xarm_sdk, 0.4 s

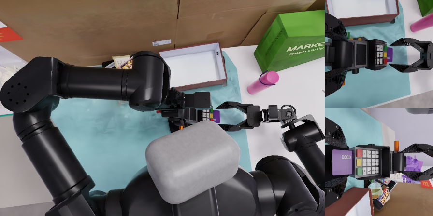R 229 -192 157, 15 94 -30, 99 -15 0, 61. L 252 -50 255, -7 -35 -94, -99 16 1, 54. Camera 139 44 1116, 16 -2 -99, -12 -99 0
right.set_servo_cartesian([229.4, -192.0, 157.0, 179.8, -72.8, 81.3])
right.set_gripper_position(565)
left.set_servo_cartesian([252.1, -49.7, 254.5, 179.3, -20.6, -98.8])
left.set_gripper_position(494)

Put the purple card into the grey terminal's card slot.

right.set_servo_cartesian([226.0, -218.3, 165.2, 179.9, -72.7, 81.2])
right.set_gripper_position(533)
left.set_servo_cartesian([252.2, -49.6, 254.6, 179.4, -20.6, -98.8])
left.set_gripper_position(123)
